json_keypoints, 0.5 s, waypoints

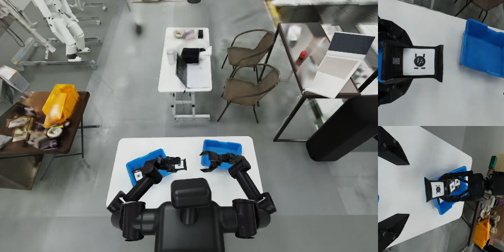R 430 -71 235, 14 77 -63, 98 0 21, 96. L 442 103 165, 26 -38 -89, -96 -9 -25, 62. Camera -114 -18 1574, 54 1 -84, -1 -100 -2
{"right": {"points": [413.8, -163.3, 310.1, 373.5, -71.0, 222.9, 486.7, -71.3, 247.2]}, "left": {"points": [410.0, 149.1, 270.9, 402.0, 99.4, 154.5, 481.0, 107.2, 174.7]}}

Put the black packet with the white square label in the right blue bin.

{"right": {"points": [413.6, -163.3, 310.1, 373.2, -70.9, 222.8, 486.9, -71.2, 247.3]}, "left": {"points": [416.0, 70.5, 297.6, 409.2, 29.2, 180.9, 470.1, 29.9, 193.7]}}
